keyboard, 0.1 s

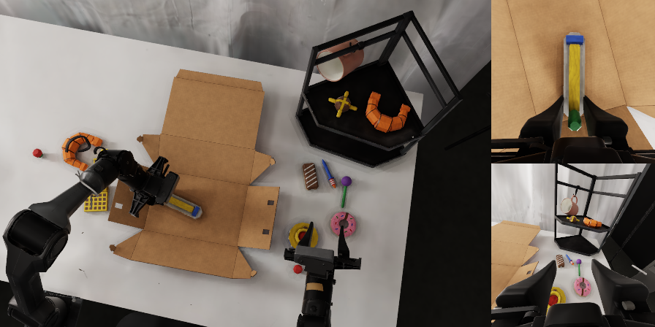R 179 1080 156, 21 28 94, 97 -21 -15, 63. L -222 1252 271, 32 93 -15, -42 0 -91, 34. Camera 1272, 0 96 28, 100 0 0

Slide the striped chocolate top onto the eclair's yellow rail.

R> d2 f9 w10 k1 q1 x1 L> x34
